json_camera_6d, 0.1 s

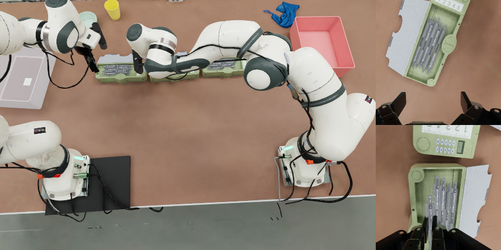R -111 -279 1211, 22 15 97, -15 -97 18, 10. L -430 -279 1121, 0 35 94, 41 85 -32, 88. Camera 1105, 0 -35 -94
{"right": {"position": [-0.111, -0.279, 1.211], "rotation": [-0.966, 0.179, 0.189, -0.146, -0.973, 0.179], "gripper": 0.010}, "left": {"position": [-0.430, -0.279, 1.121], "rotation": [0.914, -0.380, 0.145, 0.407, 0.855, -0.322], "gripper": 0.088}}

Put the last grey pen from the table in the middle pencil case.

{"right": {"position": [-0.115, -0.275, 1.221], "rotation": [-0.972, 0.144, 0.184, -0.110, -0.976, 0.186], "gripper": 0.000}, "left": {"position": [-0.430, -0.279, 1.121], "rotation": [0.914, -0.380, 0.146, 0.407, 0.855, -0.323], "gripper": 0.089}}
